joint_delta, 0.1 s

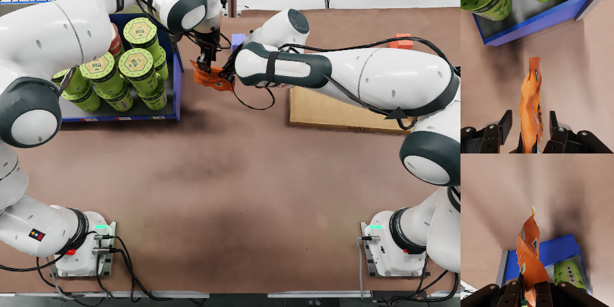R joints 60 23 -13 -105 47 155 120, 498 49 225, 18 54 -82, -94 33 1, 15. L joints -26 26 -18 -87 8 111 -117, 516 89 246, -2 1 -100, 95 -32 -2, 50. Camera -91 13 1034, 35 1 -94, 0 -100 -1

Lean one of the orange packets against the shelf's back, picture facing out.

R500497500498500501500485 L501494502471502532501500
